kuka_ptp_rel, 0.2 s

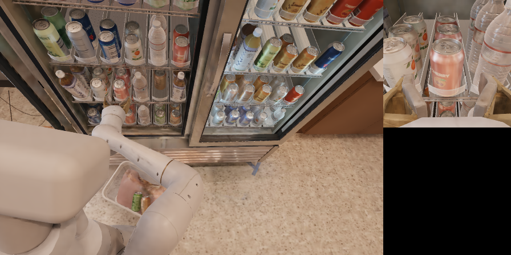R joints -34 25 93 105 73 -55 -85, 588 57 904, 96 15 -25, 16 -99 1, 83. Camera 22 -244 1650, 53 -6 -85, 8 -99 12

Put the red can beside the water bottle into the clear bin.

PTP_REL {A1 4.08, A2 3.04, A3 -2.75, A4 -2.95, A5 -1.59, A6 -1.11, A7 -1.90}
GRIP(83.9)
